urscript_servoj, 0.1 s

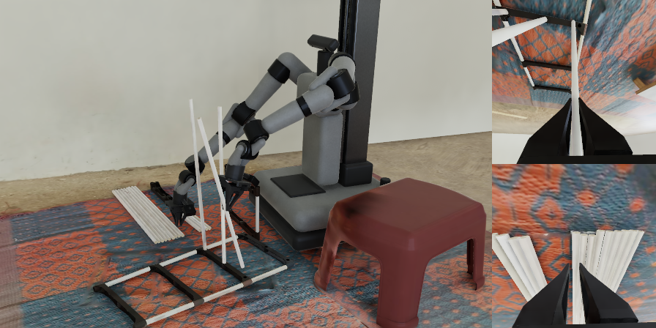R joints -38 4 -45 -34 -44 6 -52, 535 -133 37, 10 2 -100, 98 19 10, 16. L joints -80 56 -90 -83 -40 -26 -42, 475 315 294, 30 16 -94, -46 89 0, 11. Camera 915 1701 966, -32 -88 -34, -94 34 0
servoj([-0.6551, 0.0644, -0.7798, -0.5890, -0.7679, 0.0978, -0.9017]) # right
rq_move(210) # right
servoj([-1.4001, 0.9748, -1.5667, -1.4461, -0.6999, -0.4454, -0.7411]) # left
rq_move(224) # left

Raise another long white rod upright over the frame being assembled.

servoj([-0.5980, 0.0281, -0.6146, -0.5731, -0.9478, 0.0528, -0.9028]) # right
rq_move(206) # right
servoj([-1.4003, 0.9932, -1.5782, -1.4530, -0.7227, -0.4422, -0.7165]) # left
rq_move(255) # left
